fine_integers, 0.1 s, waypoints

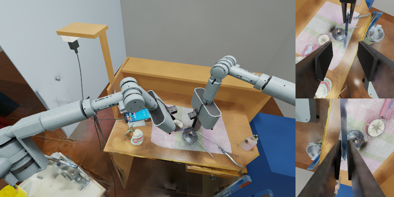R 690 -232 197, 0 0 -100, 99 17 0, 9. L 666 -116 252, 16 -55 -82, -96 -27 0, 45. Base. Camera 301 0 757, 72 0 -69, 0 -100 0
69029,-23167,19697,20280,23970,42,924,66568,-11641,25174,21476,-16192,6800,4454,0,0,0

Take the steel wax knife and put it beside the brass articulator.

68969,-21211,21042,19483,24651,23,0,66498,-11653,25227,21441,-16226,6938,4435,-25,-1,-1
